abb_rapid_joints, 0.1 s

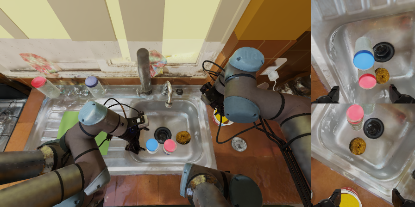R joints 76 -112 130 -111 -92 46, 345 -260 178, 3 -5 -100, 87 50 0, 88. L joints 32 -108 154 -160 -111 39, 207 40 103, -10 -52 -85, 98 -20 0, 87. Camera 75 3 754, 44 -2 -90, -1 -100 1
T_ROB_R: MoveAbsJ [75.8,-111.6,130.1,-110.5,-91.9,46.4], vmax, fine, tool0;
T_ROB_R: g_MoveTo 87.6;
T_ROB_L: MoveAbsJ [32.2,-108.4,154.5,-160.2,-110.9,39.5], vmax, fine, tool0;
T_ROB_L: g_MoveTo 87.4;

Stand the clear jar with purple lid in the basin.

T_ROB_L: MoveAbsJ [30.7,-126.0,153.1,-145.3,-105.1,27.0], vmax, fine, tool0;
T_ROB_L: g_MoveTo 87.6;
